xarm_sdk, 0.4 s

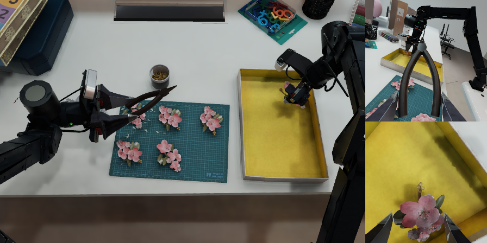R 459 -321 57, 6 26 -96, 74 -66 -14, 59. L 345 96 186, 12 -99 -1, -94 -12 31, 49. Camera -3 -5 851, 43 -2 -90, -1 -100 2
right.set_servo_cartesian([459.1, -320.8, 56.7, -172.0, -13.5, 46.4])
right.set_gripper_position(568)
left.set_servo_cartesian([344.9, 95.8, 186.5, 90.9, -71.7, 6.1])
left.set_gripper_position(472)

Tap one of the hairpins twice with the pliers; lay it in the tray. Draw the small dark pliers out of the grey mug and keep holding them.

right.set_servo_cartesian([460.8, -328.8, 45.3, -178.1, -6.9, 42.7])
right.set_gripper_position(449)
left.set_servo_cartesian([342.1, 102.8, 185.9, 89.7, -72.1, 6.9])
left.set_gripper_position(286)
